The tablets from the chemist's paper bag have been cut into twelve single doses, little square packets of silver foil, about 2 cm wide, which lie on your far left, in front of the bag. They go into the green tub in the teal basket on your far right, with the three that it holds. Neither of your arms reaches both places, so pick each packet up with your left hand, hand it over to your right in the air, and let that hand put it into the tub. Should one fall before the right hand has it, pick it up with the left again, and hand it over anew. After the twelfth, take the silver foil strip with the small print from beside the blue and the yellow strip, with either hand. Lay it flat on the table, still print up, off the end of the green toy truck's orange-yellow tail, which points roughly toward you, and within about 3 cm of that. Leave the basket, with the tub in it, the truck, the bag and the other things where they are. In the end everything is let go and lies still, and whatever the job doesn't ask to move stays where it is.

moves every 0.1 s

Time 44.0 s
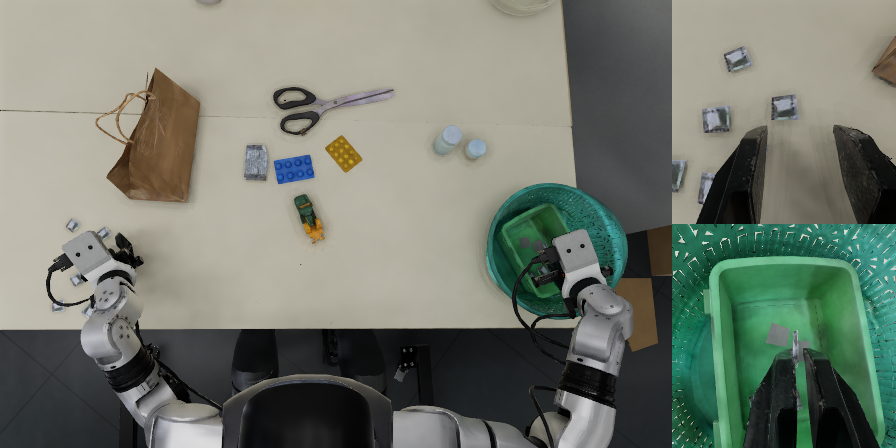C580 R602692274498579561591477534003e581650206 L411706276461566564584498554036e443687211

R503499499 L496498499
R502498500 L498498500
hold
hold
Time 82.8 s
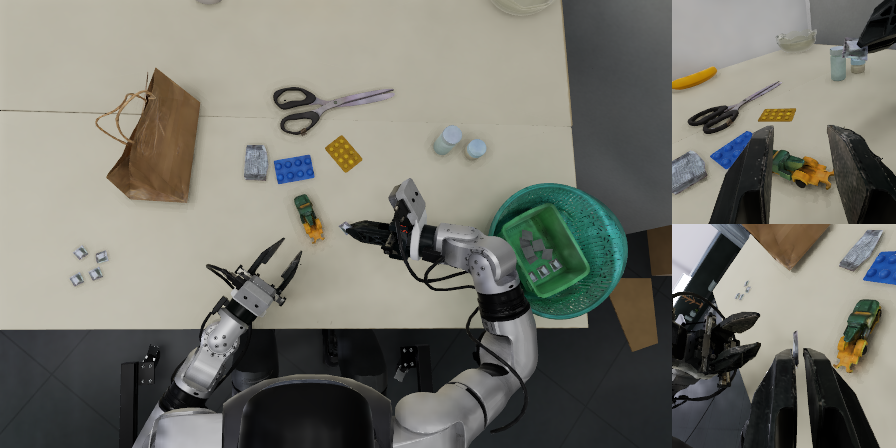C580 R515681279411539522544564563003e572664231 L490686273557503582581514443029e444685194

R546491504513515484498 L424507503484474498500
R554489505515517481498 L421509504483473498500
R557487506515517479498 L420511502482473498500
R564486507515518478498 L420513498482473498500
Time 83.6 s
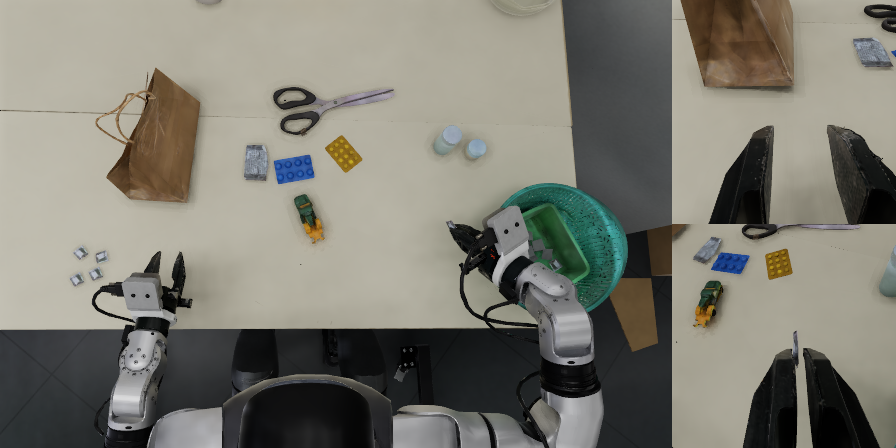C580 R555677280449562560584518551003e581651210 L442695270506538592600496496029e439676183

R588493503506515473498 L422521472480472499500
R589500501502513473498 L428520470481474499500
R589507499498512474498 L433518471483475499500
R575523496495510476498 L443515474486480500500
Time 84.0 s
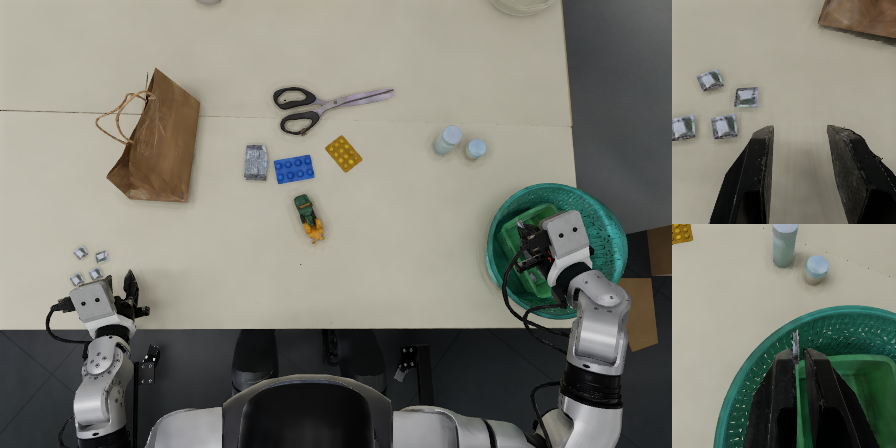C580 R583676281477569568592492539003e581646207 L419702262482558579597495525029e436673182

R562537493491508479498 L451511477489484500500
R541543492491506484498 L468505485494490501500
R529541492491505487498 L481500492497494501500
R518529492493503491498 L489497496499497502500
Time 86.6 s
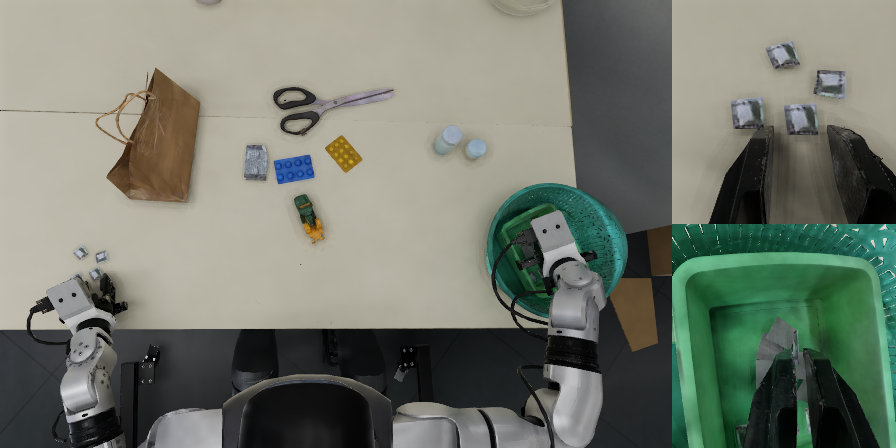C580 R602700279510584554589468533003e581651214 L405712260470565570591499540029e434674187

R499509498497500498498 L500503504
R499506498 L501504502
R499503499499500500520 L501504501499500500483
R498502500500499500520 L501503501500501500483
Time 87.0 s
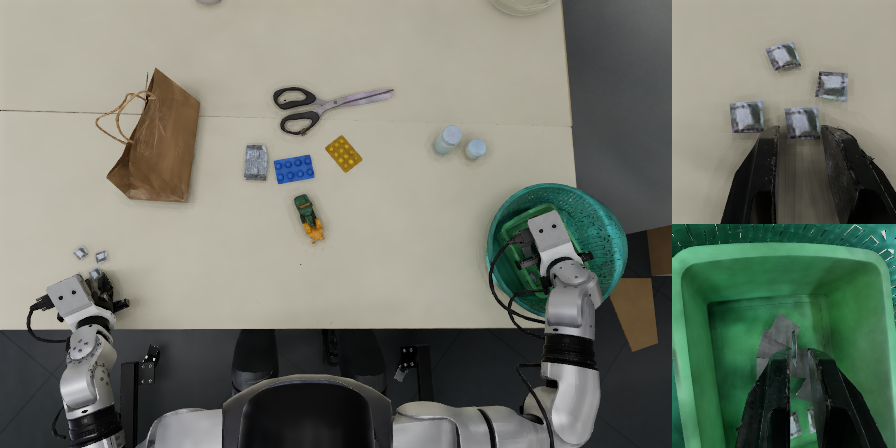C580 R602702279512585552588467534007e580652215 L405712261470565570591499540022e434675188

R498502500500499500514 L501502501500501500490
L502501501500500500494
L502501500500500500494
L502502500500501499495
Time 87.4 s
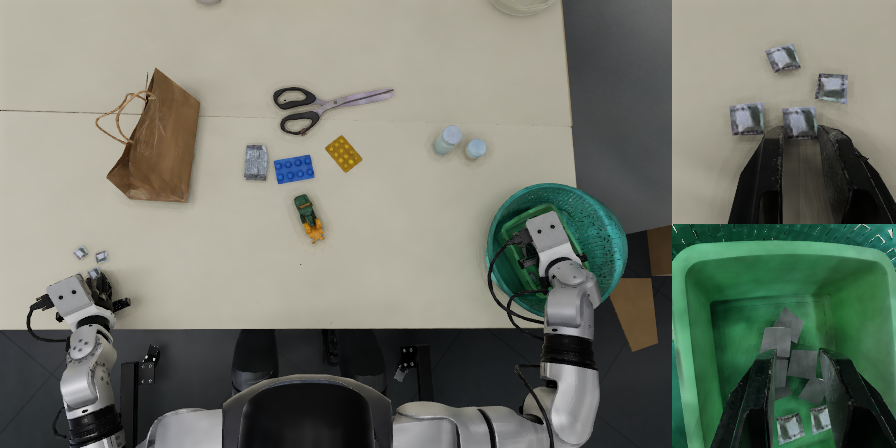C580 R602702279511585552588467534021e580652215 L405712261470565570592499540018e434675188

L502502501500501499505
hold
hold
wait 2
L501494499
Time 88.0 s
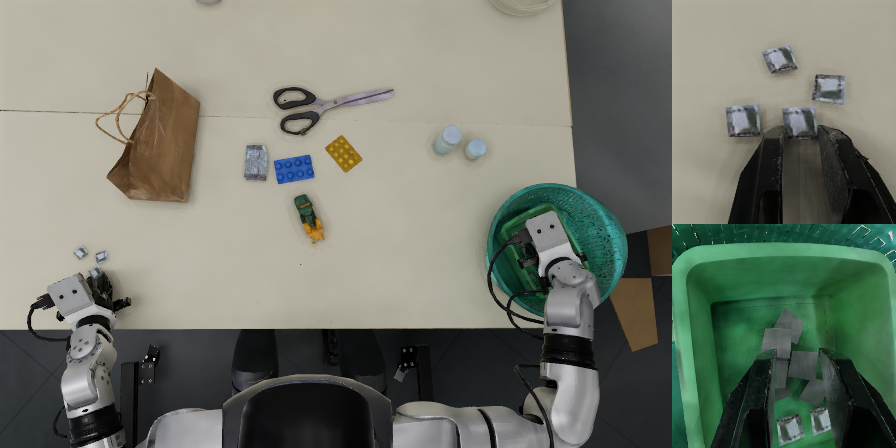C580 R602702279511585552588467534021e580652214 L405712261471565570592498539017e434675188

L501487499
R498485500501500502500 L511473502502503500500
R497470500502500504500 L519462507506506501500
R488454500507497511500 L536460513511513502500
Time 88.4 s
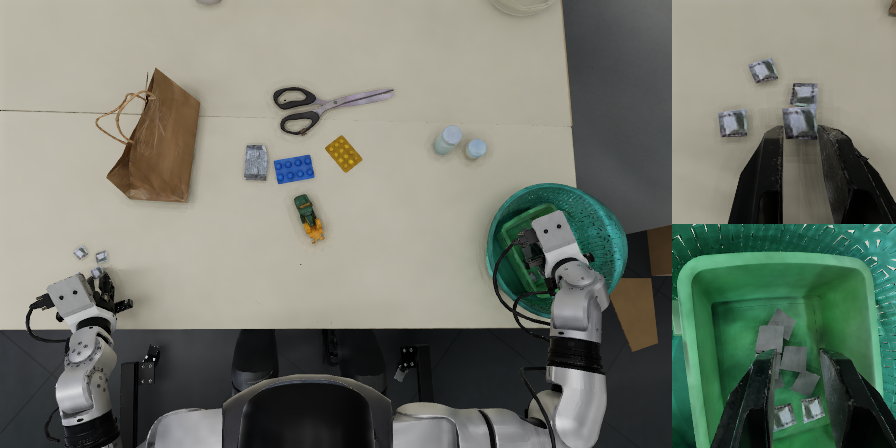C580 R602698278511585552588468534021e581650214 L408707261473565571593498537017e433673187

R481444503512495517500 L546462517515518502500
R460443508515492524500 L556468522518521502500
R442443514516491527500 L562474524519523503500
R427462511511489529500 L567480523519524503500
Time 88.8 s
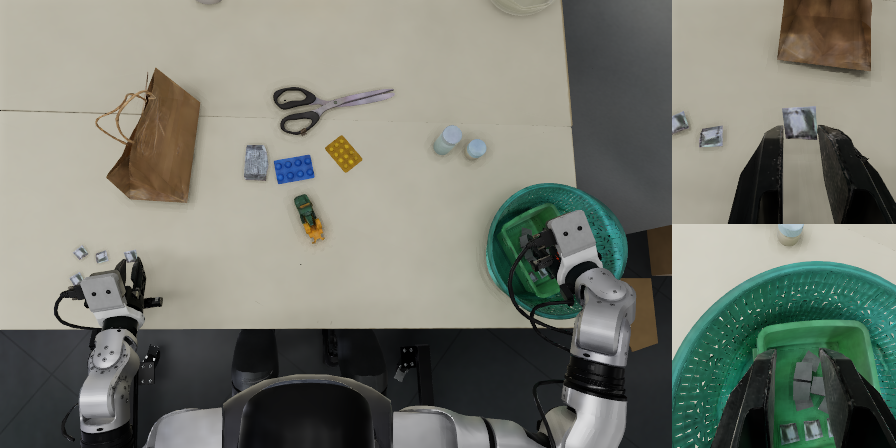C580 R589680280485576564592487538021e581645209 L428696268492548587599496511017e436674184

R422480507506489529500 L569482521519525503500
R421493503501487529500 L570483517519525502500
R422499500497486528500 L572484514519525502500
R426504495492485527500 L573485511519525502500
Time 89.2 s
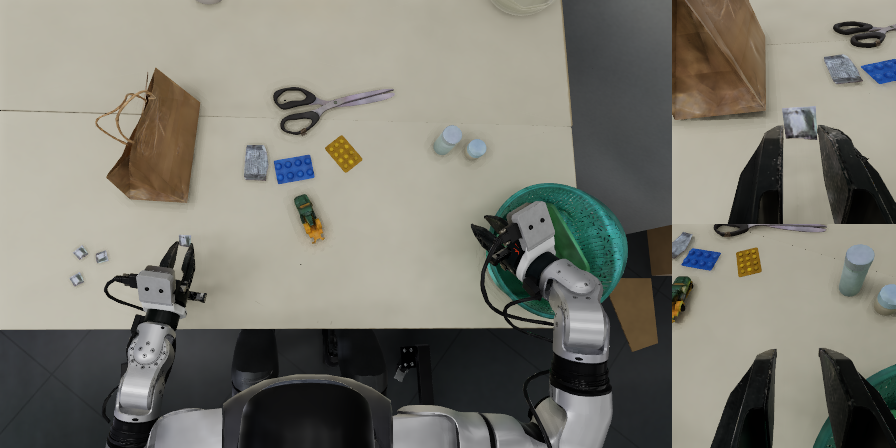C580 R565675283456564563586510550021e581648211 L448692274514532594599498486017e438677185

R429507493489484527500 L574485508520525502500
R433507491487484525500 L574486505519525502500
R436507490486483524500 L575487503518525502500
R440509487483482523500 L575487501518526501500
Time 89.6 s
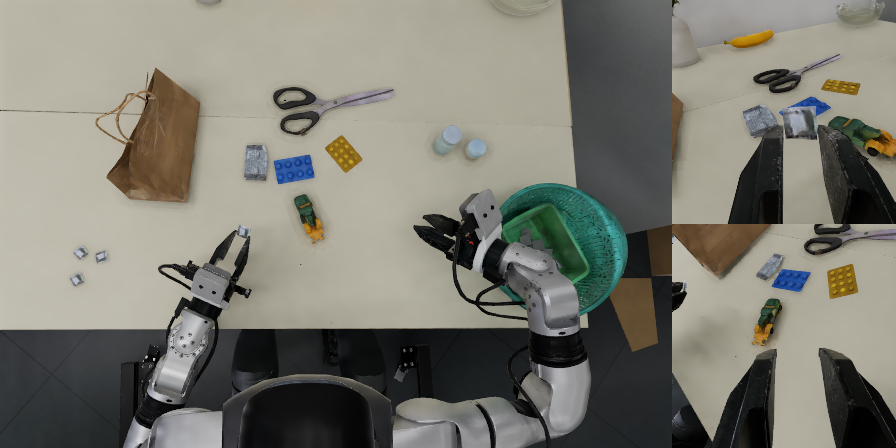C580 R541675282428552547568539562021e580653219 L473687277540512591591508459017e441683191

R443509487482482522500 L575488500518526501500
R449509488483483519500 L569490499516523501500
R454509490484484516500 L564491498513520501500
R460509493488489511500 L553493496508513500500
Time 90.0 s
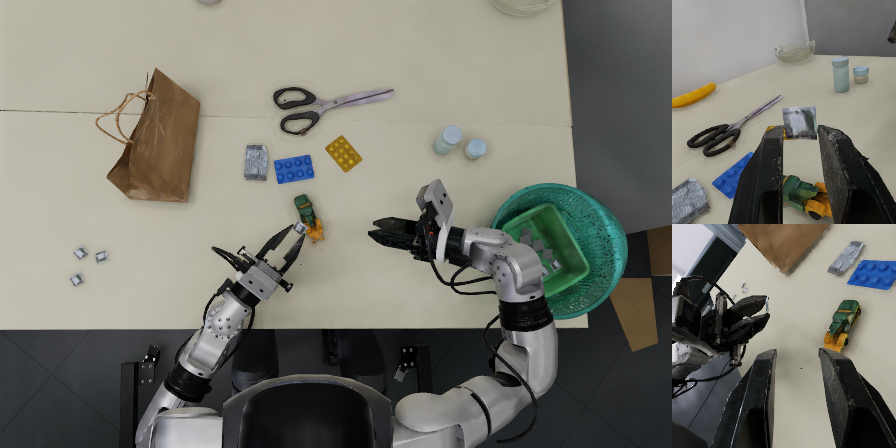C580 R522677279410538522543563565021e575660229 L495683279563496578576520439017e445688202

R465510497491493507500 L544493496504508500500
R471509498495496503500 L528495496502504499500
R475505500498497502500 L515496497
R480504499 L507496497
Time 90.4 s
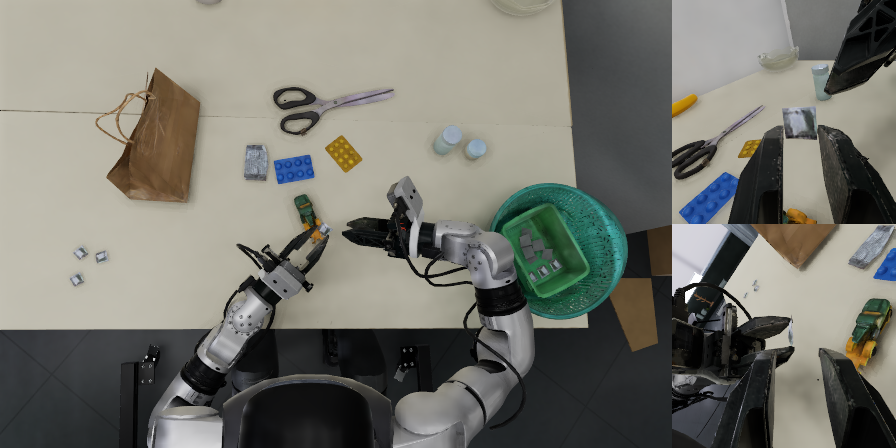C580 R512681279408536516537569562021e570665234 L505683278567496574573523435017e449690206

R482502499 L505494498
R484500499 L505493498
R486498499500498502500 L505493498
R489498498500498502500 L504494498
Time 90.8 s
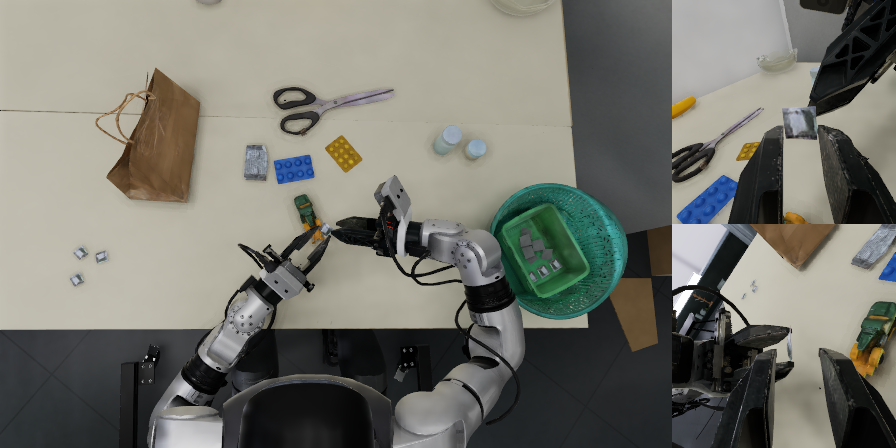C580 R508683280408536516538569562021e568667235 L506683278568495573572523435017e449690206

R491497498500498502500 L503495498
R493496497500498502479 L502497499
R495495497500497502479
R497496498500498501491
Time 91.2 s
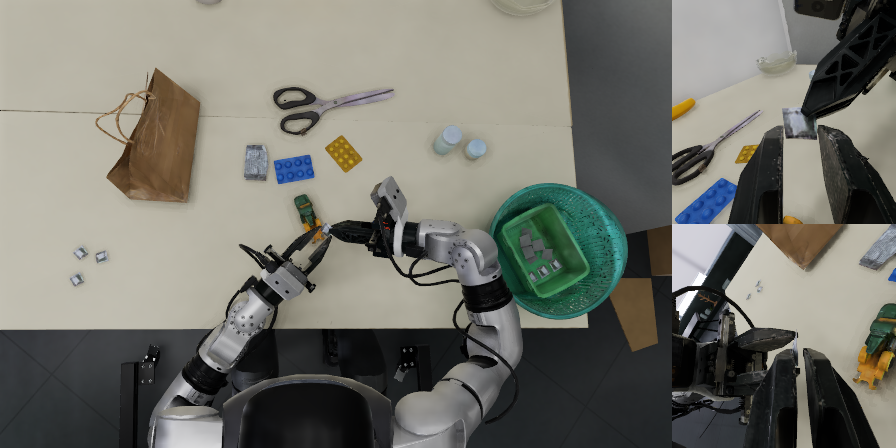C580 R507683279407535514535570562003e567667236 L506682278568494573572523435017e449690206

R498498500
R498498500
R498499500
R498499500
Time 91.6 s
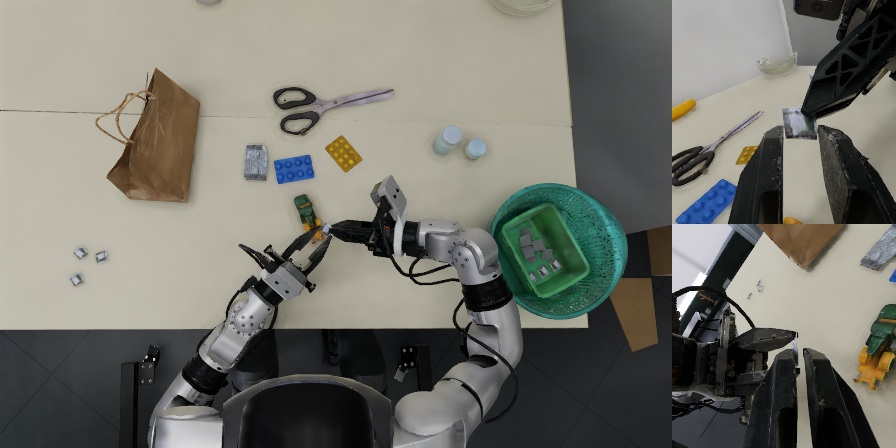C580 R507683279407535514535570563003e567667236 L506682278568494573572523435017e449690206

hold
hold
hold
hold
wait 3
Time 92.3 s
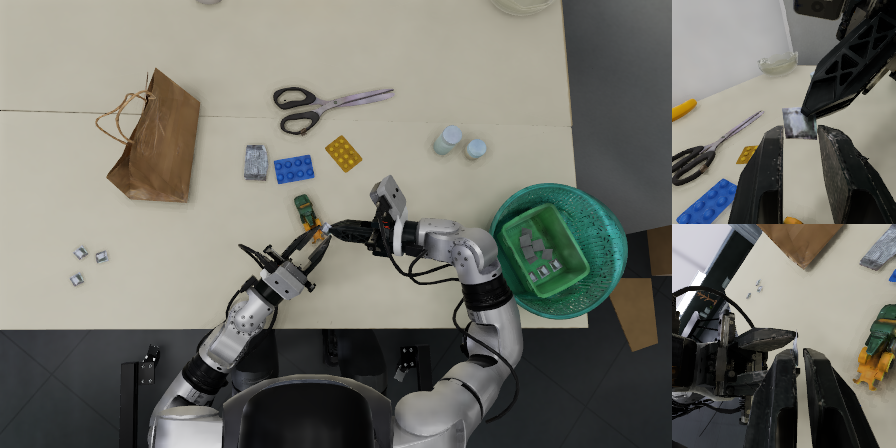C580 R506683279407535514535569563003e567667236 L506682278568494573573523435017e449690206

L500500499500500500514
L500500499500500500511
R507498499501501500498 L487502493499498500507
R516496499 L472507488496496501500
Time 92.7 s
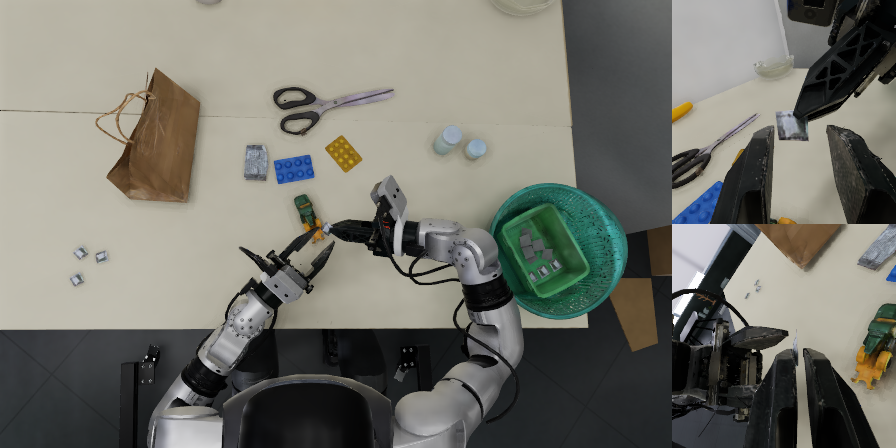C580 R508683279408535514536569562003e568666235 L505682276569493572572522434028e448689204

R527494499504504496498 L453508489492490501500
R534494500507508492498 L441508494488485500500
R545492500512513487498 L430509499484479499508
R551488500514515485498 L424511503482476500508
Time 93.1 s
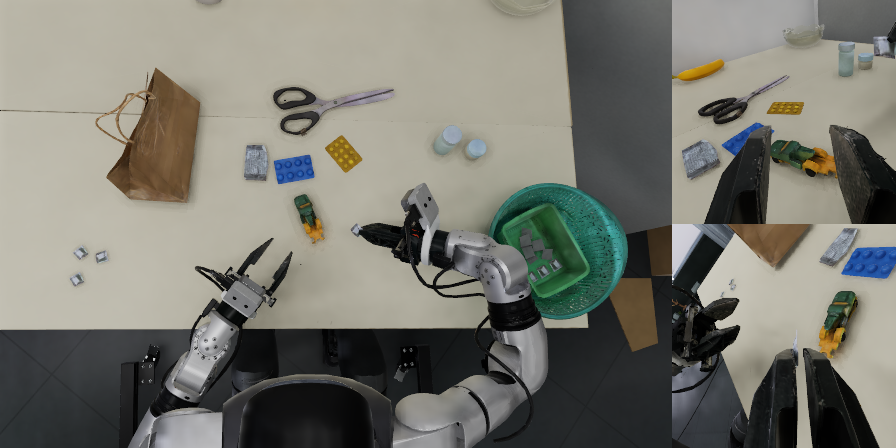C580 R521682279415545527551560562003e574662227 L486686272555505583582512445033e442683193

R559484502517517481498 L420513504481475500505
R563481503517517480498 L419514504481476501500
R570480503517517478498 L418516501480475501500
R576480504517517476498 L417517499480475501500
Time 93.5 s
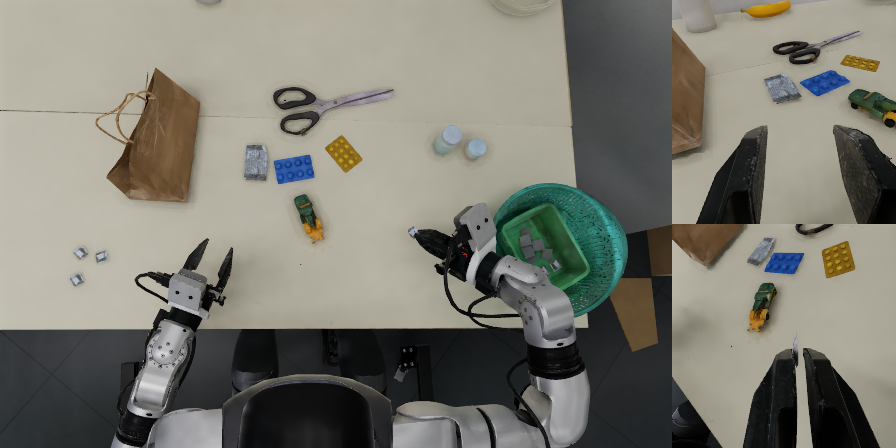C580 R545680278435557550575536556003e580654213 L460690273531525592594502467036e437677186

R580482503515515474498 L417519494479475500500
R584482503513514474498 L416521491479475501500
R587486500509513474498 L416523486478474501500
R589491497506513474498 L417524482478474501500
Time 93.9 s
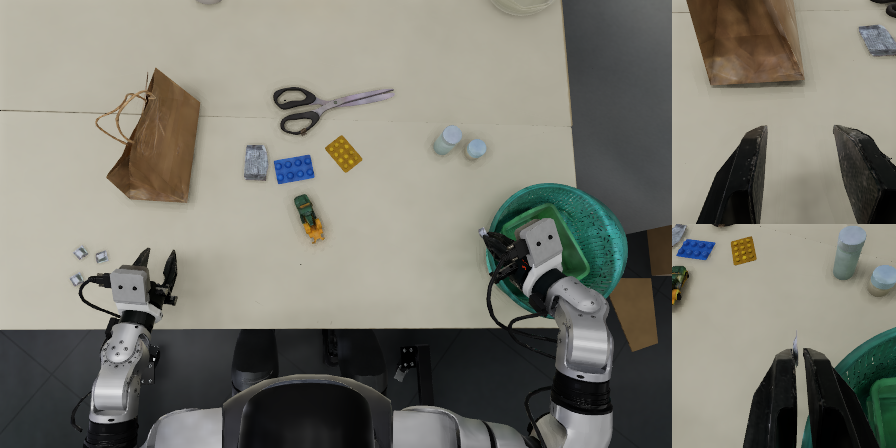C580 R572677277462565566589507545003e581649205 L435697271508546588600496494036e434673185

R589498494501512474498 L423522480480476501500
R588504493498510475498 L429520480482478501500
R575520491494508478498 L441515482486482502500
R562537489491507481498 L449512485489485502500
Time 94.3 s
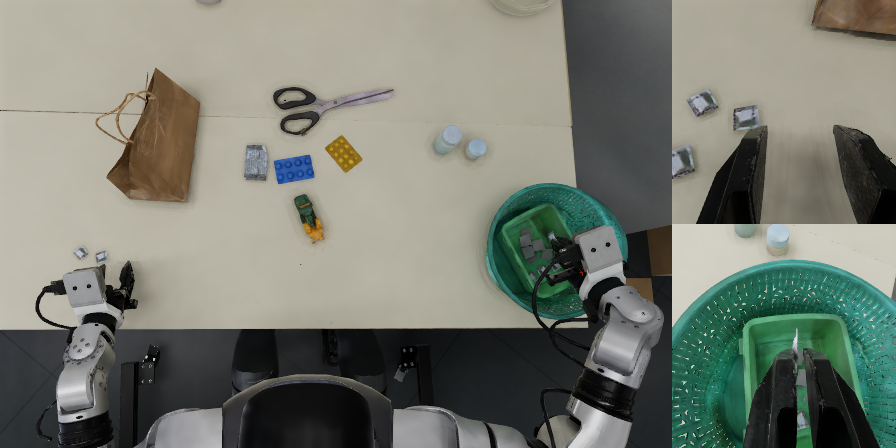C580 R597678276485571569592485535003e581646205 L417704266492561579599496514036e431670187

R541544489490505485498 L466506489493491502500
R528543489490504488498 L478501493496494502500
R515529490493502492498 L487498496498497502500
R509516492495501495498 L488497497499497503500
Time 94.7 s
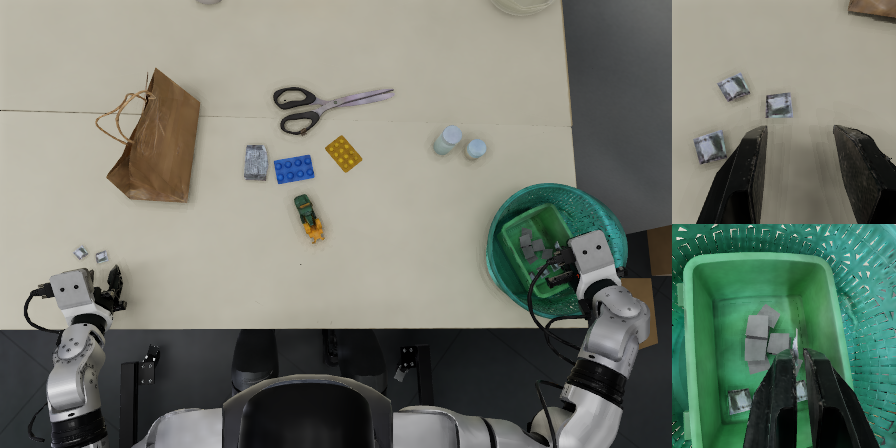C580 R607691274497578563591477534003e581649208 L411706264487565575598496520036e430669188

R506505495497501497498 L489497497499497503500
R505502495497501498498 L489497497499497503500
R505501496498501498498 L491497497499498502500
R505501496 L494499498
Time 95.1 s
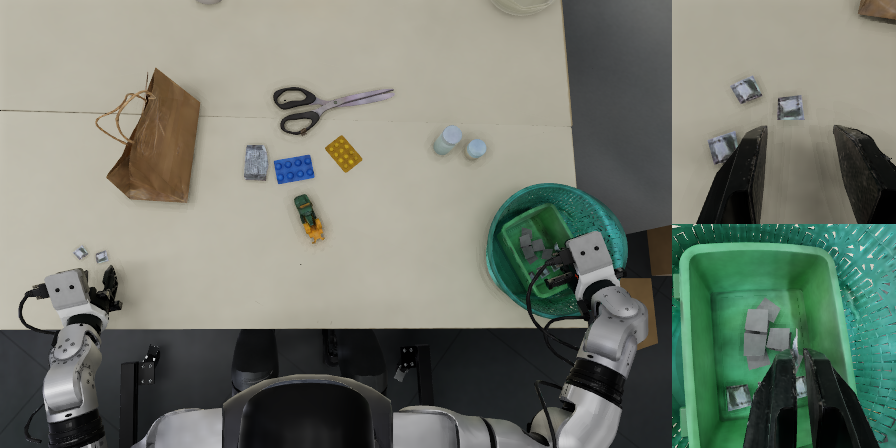C580 R607692273498579562591476534003e581649208 L409705264485565574598498522036e429669188

R504499497 L497499499
R503499498
R502499499
hold
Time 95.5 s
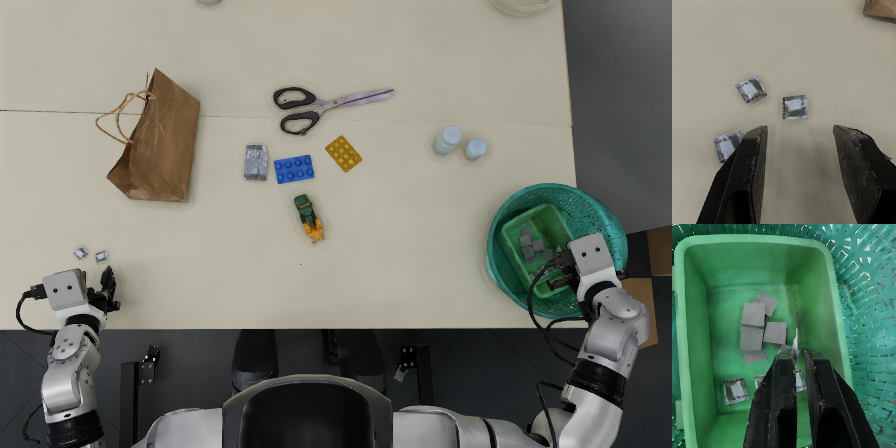C580 R608692273499579561591475534003e581649208 L408705264484565574598499522036e429669188

hold
R501506502498501498498 L499506504
R502513503496501495498 L498512509
R503521501493502493498 L498518512
R503526498491502492498 L497519512
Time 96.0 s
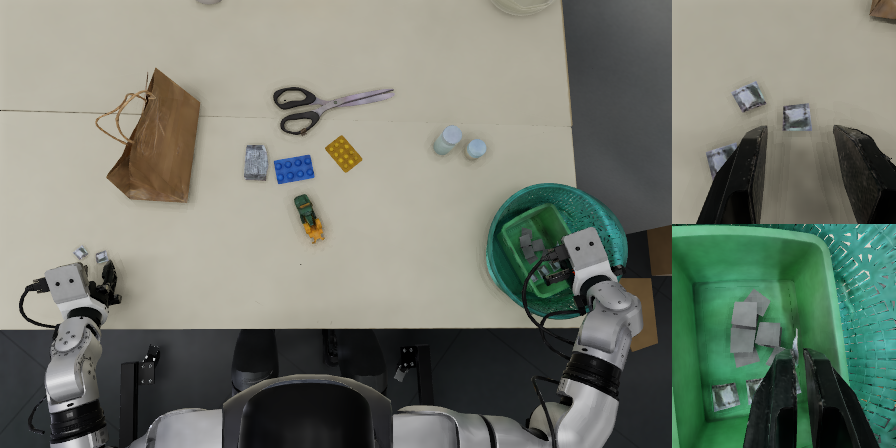C580 R609695274505581558590471533003e581650210 L407708267484565575597498522036e429670191

R502526497492502493498 L498516508
R501523497493502494498 L499513504
R500516497495502496498 L501509501
R500509497497501498498 L502507501
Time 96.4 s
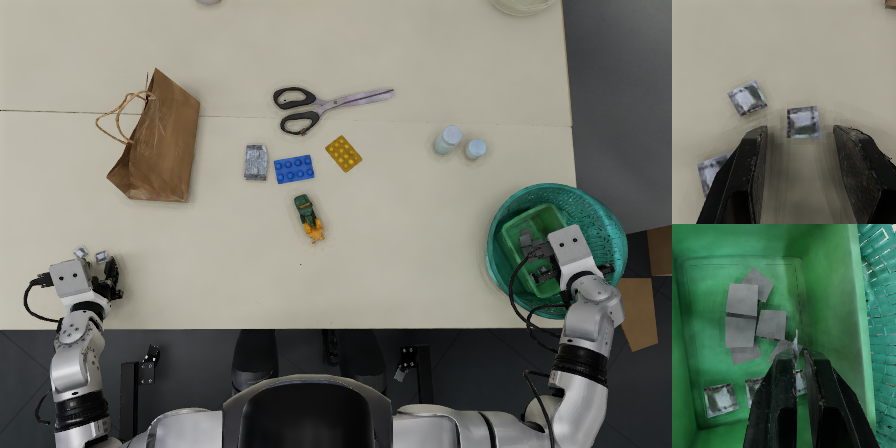C580 R609701274511584553588467533003e581652212 L406712268484565574597499523036e429672193

R499505498498500500520 L502504501500500500475
R499503499499500500520 L502502501500500500475
R499503499499500500514 L502502501500500500486
R499502499 L503502501500501500493
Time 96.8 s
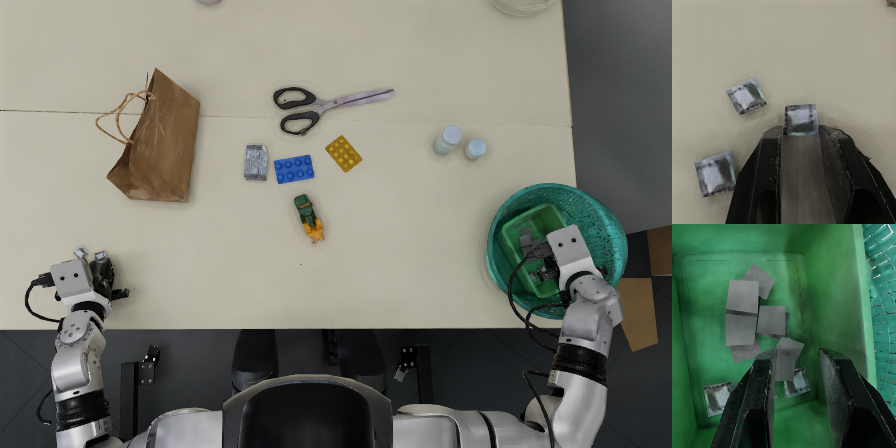C580 R609702274512585552588467534021e581652212 L406712268484565574597499523019e429672194

R499502499 L503501501500501499493
L502501501500501499493
hold
hold
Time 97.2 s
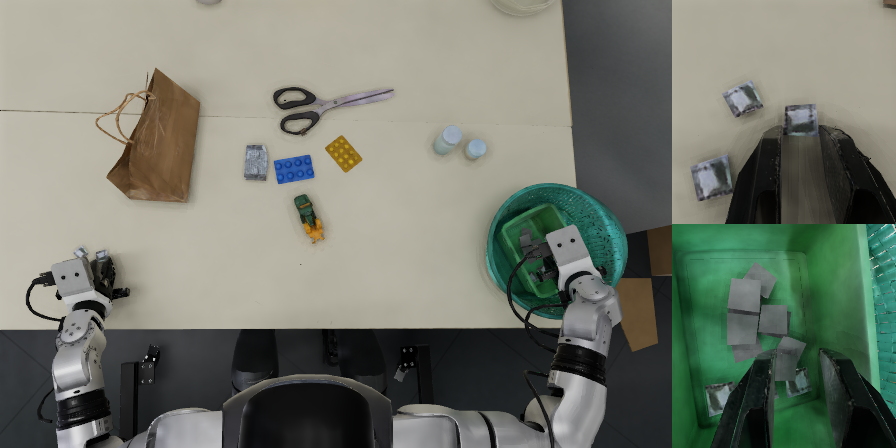C580 R609702273512585552588467534021e581652212 L407712269484565574598499522019e429672194

hold
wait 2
R499485500502499502500 L500494499
R497469500503499504500 L500487499
R487449503508497511500 L511473501503502501490
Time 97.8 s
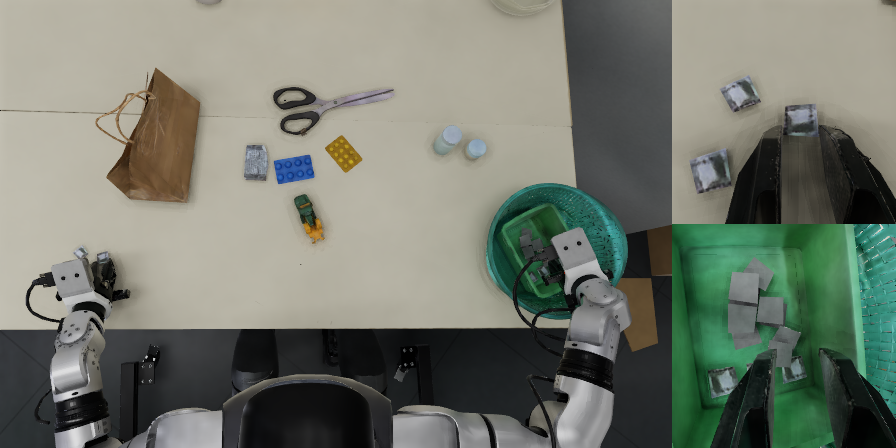C580 R609697272510585551589469534021e581649210 L408711268485566573598498521019e429672193

R478436509513495517500 L520461505507505501490
R457440513516493522500 L540457509513512501490
R440446516516492525500 L552460511516517501490
R424464516512490527500 L565465514520521501490
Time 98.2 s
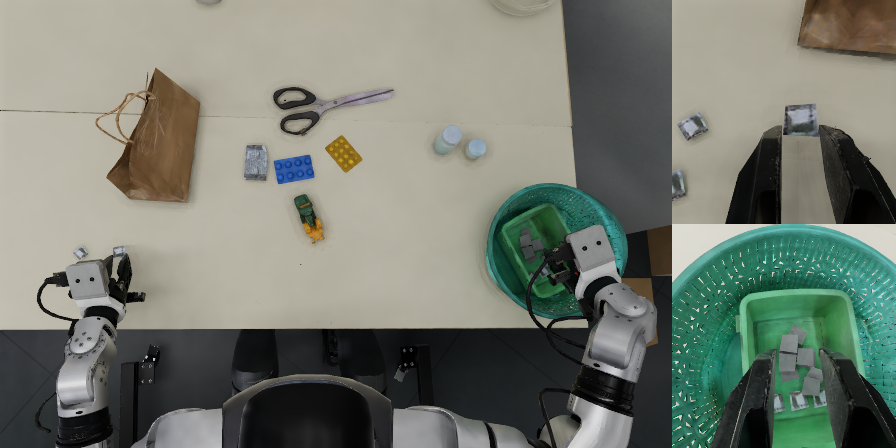C580 R595680275486577563592487537021e581645206 L421699270496556583600496507019e430671189

R420479514508489528500 L571471515522523502490
R417492509503487528500 L576478512522524501490
R417497506499486528500 L578481510522524502490
R419502502494485528500 L579482508521524501490
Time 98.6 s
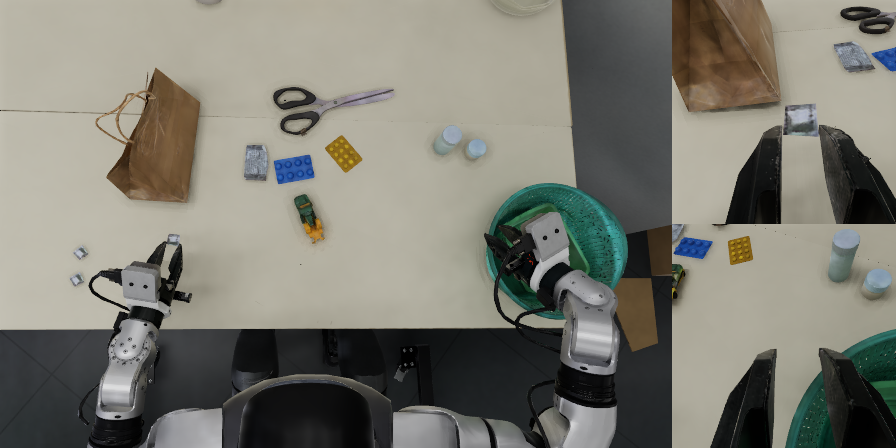C580 R567676279454564562585513550021e581649208 L446692274520535592598499479019e435675187

R421504499491484528500 L580483507521524501490
R425506495488483527500 L581484505521524501490
R428507493486483526500 L582485503521524501490
R433508492484482524500 L582487502521524501490
